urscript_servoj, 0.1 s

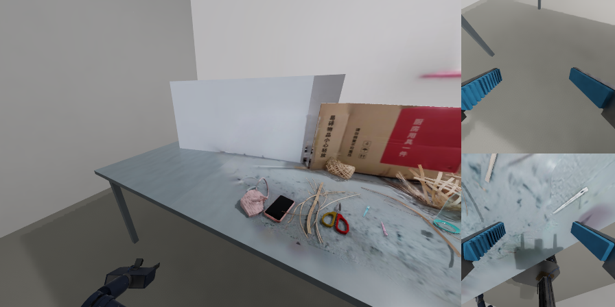R joints 66 63 26 76 11 69 -6, 306 -748 108, 0 0 -100, -90 -43 0, 92. L joints -79 -90 105 -101 20 44 -22, 583 422 -271, 75 1 -67, 1 -100 0, 92. Torso joints 330. Base. Head 0 23. Camera 136 -3 505, 92 3 -38, 3 -100 -1
servoj([1.1438, 1.0927, 0.4624, 1.3321, 0.1957, 1.2060, -0.1050]) # right
rq_move(0) # right
servoj([-1.3728, -1.5706, 1.8370, -1.7595, 0.3420, 0.7648, -0.3906]) # left
rq_move(1) # left
set_torso([0.330])
set_base([0.000, 0.000, 0.0000])
set_head([0.0002, 0.3952])

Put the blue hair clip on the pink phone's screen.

rq_move(1) # right
set_base([0.010, 0.001, 0.0161])
